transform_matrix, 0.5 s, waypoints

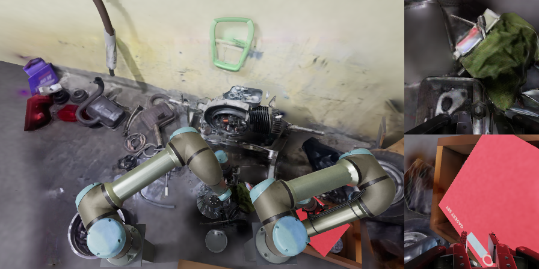R 182 -667 214, -8 -61 -79, 10 78 -61, 32. L 419 -204 89, -10 -28 -95, -96 28 2, 20. Camera -114 -8 1547, 52 -1 -85, -1 -100 0
right matrix: -0.992 0.097 -0.078 0.182 0.125 0.783 -0.609 -0.667 0.002 -0.614 -0.789 0.214; gripper: 0.032
left matrix: -0.265 -0.959 -0.099 0.419 -0.917 0.282 -0.283 -0.204 0.300 0.016 -0.954 0.089; gripper: 0.020

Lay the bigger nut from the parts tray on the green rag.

left matrix: -0.245 -0.953 -0.179 0.335 -0.848 0.300 -0.438 -0.279 0.471 0.045 -0.881 0.091; gripper: 0.000
